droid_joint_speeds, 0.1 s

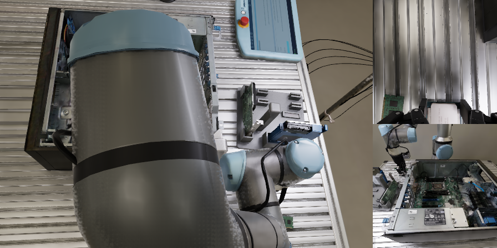R joints 6 -87 144 -145 -90 9, 165 -307 12, -1 5 -100, 100 -6 -2, 52. Camera 11 -16 865, 38 -13 -91, -6 -99 12

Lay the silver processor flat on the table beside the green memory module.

[0.00, -0.01, 0.03, -0.04, 0.00, 0.00, 0.28]
